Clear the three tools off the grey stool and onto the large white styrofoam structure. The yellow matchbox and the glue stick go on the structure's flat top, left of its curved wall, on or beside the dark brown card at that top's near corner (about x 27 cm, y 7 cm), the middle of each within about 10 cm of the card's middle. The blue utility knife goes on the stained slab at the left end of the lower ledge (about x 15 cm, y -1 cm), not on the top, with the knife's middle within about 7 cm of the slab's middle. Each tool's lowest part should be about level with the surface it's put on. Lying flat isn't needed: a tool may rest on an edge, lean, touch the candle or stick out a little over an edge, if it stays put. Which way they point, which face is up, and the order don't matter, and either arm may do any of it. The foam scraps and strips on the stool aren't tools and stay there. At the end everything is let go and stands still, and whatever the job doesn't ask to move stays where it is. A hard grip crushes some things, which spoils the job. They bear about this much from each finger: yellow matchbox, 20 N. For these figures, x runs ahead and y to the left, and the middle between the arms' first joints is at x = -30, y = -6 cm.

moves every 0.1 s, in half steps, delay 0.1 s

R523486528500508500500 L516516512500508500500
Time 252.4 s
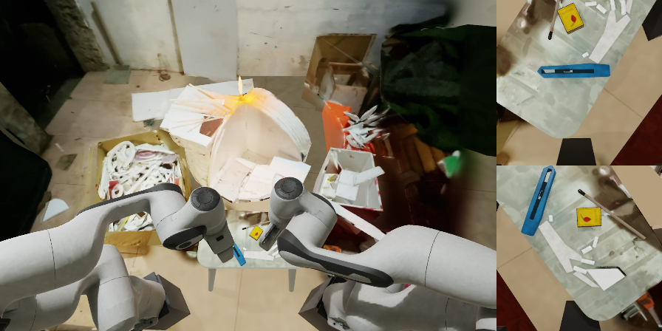C557 R527718326504600498562500579079e616628258 L473717319498600498551499414078e375628264

R544472558500516500500 L529534523501518502500
R582454591501534502500 L561572530501542502480
R611440614500546500500 L584604535500564504480
R636432616500560500500 L600634530499586505495
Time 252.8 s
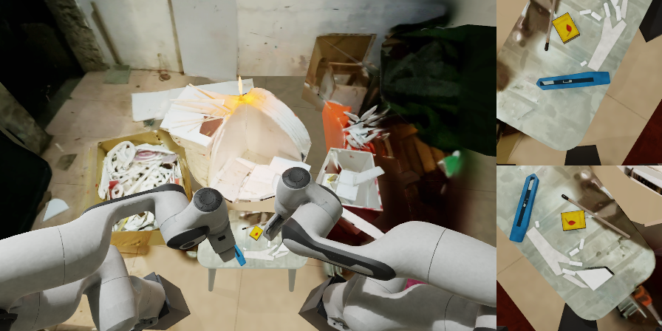C557 R535713337502600498572501570078e616629255 L478722322501600501536500407049e383625269

R649428611502568499500 L609650525499600505509
R658428594502574499500 L597658525500606507500
R662430582502578499500 L582658527500606507500
R669432565502578499500 L551648537500600507500
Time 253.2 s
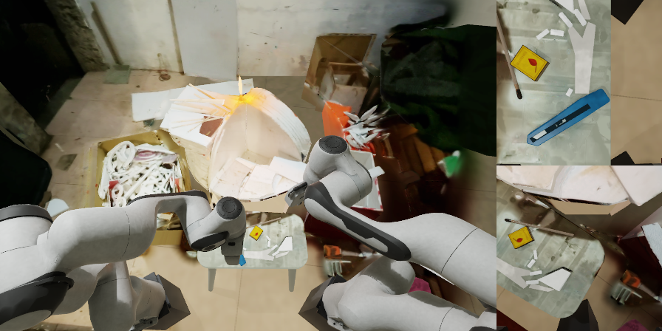C557 R556703352499600498590501544078e615630250 L490740324501600501493501400058e402622281

R671432554501576497500 L528638544499594505500
R670436536501568497500 L491622556499588503500
R665438523500560496500 L466610561498584501500
R638448511500546496500 L434596570498578501500
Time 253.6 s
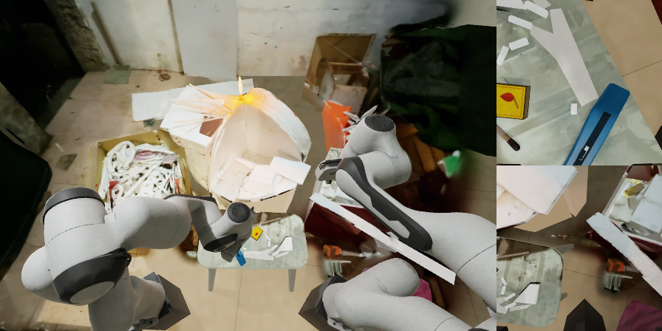C557 R585692361498600500600502505078e612631244 L492761331500600501442501418058e423625292

R610458504498534497500 L412584576498574501500
R566476499498520497500 L412572564498556501500
R533490497498510497500 L421562547498540501500
R512498498498506497500 L451542523499524498500
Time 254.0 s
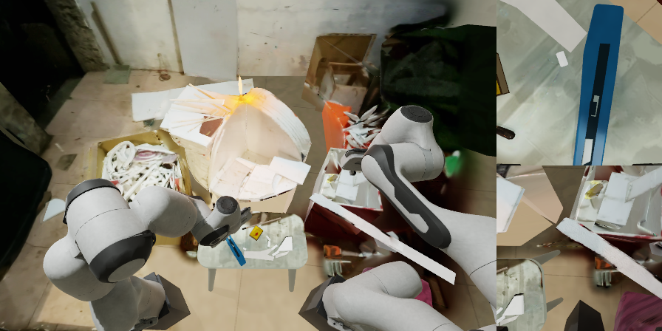C557 R598687362498600502600502492078e611632241 L482770341500600500421500438058e429628298

R505502497495504496500 L475526505499514498500
R504502495495504496500 L493514495499508498500
R505502497 L499510491
R503500498 L498508492
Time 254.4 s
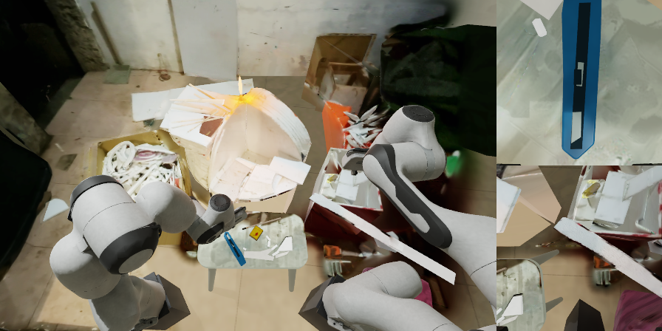C557 R598687362499600501600501490078e611632241 L477773344500600500417500444058e431629301

L496508493
L495508496
L494508497
L496506500
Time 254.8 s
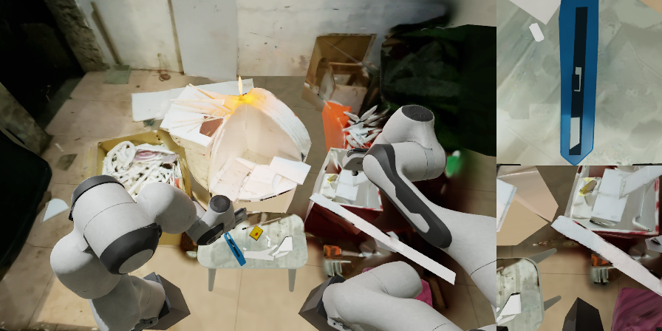C557 R599687361500600500599500489078e611632242 L477774343500600500416500445058e431629301

hold
hold
hold
hold
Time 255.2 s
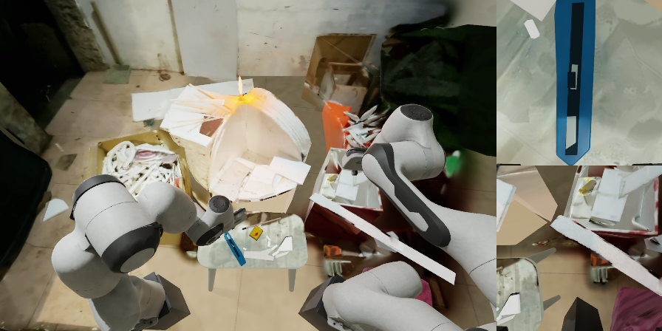C557 R599687361500600499599500490078e610632242 L477775343500600500416500445058e432630302

hold
L507512492
L513526483
L518540476
L523550471
L519548477
L517544486
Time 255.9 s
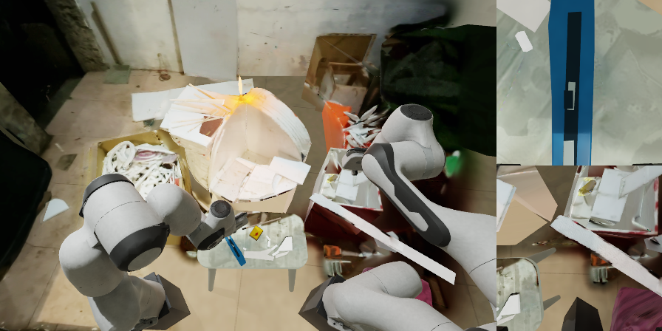C557 R599687361500600499599500490078e610632242 L478779339501600500416501446058e435632303

L515536494
L514530501
L514528504
L514528504
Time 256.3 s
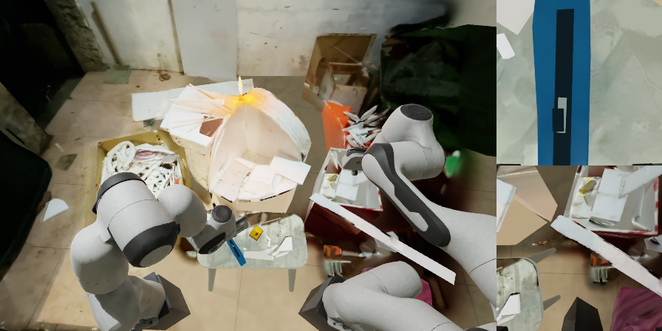C557 R599687361500600499599500490078e610632242 L479784338500600500415500447058e440635306

L513522502
L511516503
L511508503
L512504505
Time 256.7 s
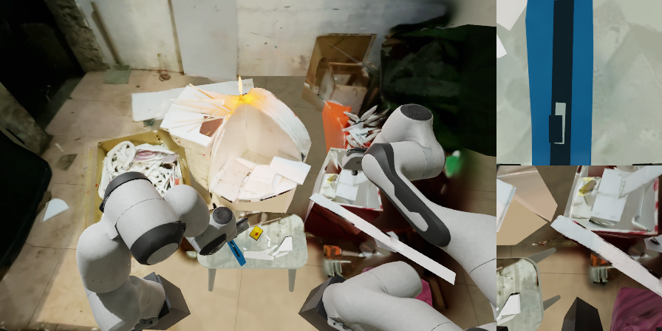C557 R599687361500600499599500490078e610632242 L479787338500600500415500447058e442637307

L512502505
L512502505
L508504502
L505504501
